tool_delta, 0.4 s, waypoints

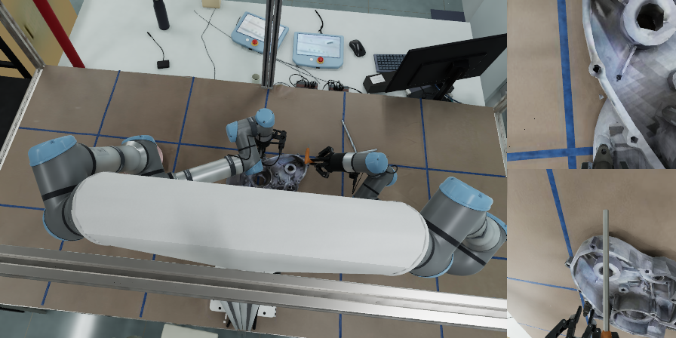R 281 1449 709, -64 69 33, -20 27 -94, 14. L 69 1583 820, -1 100 0, -16 0 -99, 31. Camera 1645, 2 91 42, 100 -2 0

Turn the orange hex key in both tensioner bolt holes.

R500500500500500500486 L508503441501505510501
